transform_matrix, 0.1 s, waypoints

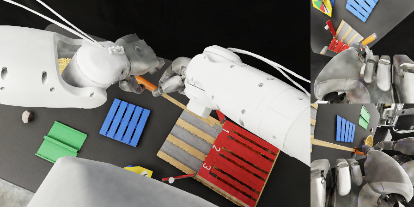R 456 75 226, -44 49 -75, -81 14 57, 15, tips -41 -85 191, -40 -108 191, -21 -78 98, -2 -81 93, 17 -87 81. L 462 108 267, 10 3 -99, 98 -19 9, 35, tips -46 77 196, -44 120 195, -19 78 100, 0 81 94, 19 84 83. Camera 197 -11 842, 34 12 -93, 34 -94 0
right matrix: -0.389 -0.810 -0.440 0.456 -0.858 0.144 0.493 0.075 -0.336 0.569 -0.750 0.226; gripper: 0.015; thumb: -0.041 -0.085 0.191; index: -0.040 -0.108 0.191; middle: -0.021 -0.078 0.098; ring: -0.002 -0.081 0.093; little: 0.017 -0.087 0.081
left matrix: 0.188 0.977 0.102 0.462 0.981 -0.192 0.029 0.108 0.047 0.094 -0.994 0.267; gripper: 0.035; thumb: -0.046 0.077 0.196; index: -0.044 0.120 0.195; middle: -0.019 0.078 0.100; ring: 0.000 0.081 0.094; little: 0.019 0.084 0.083

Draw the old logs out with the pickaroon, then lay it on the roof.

right matrix: -0.293 -0.907 -0.302 0.453 -0.849 0.102 0.519 0.072 -0.440 0.408 -0.800 0.231; gripper: 0.000
left matrix: 0.086 0.994 -0.074 0.461 0.995 -0.083 0.048 0.104 0.042 -0.078 -0.996 0.271; gripper: 0.038; thumb: -0.046 0.078 0.196; index: -0.044 0.119 0.194
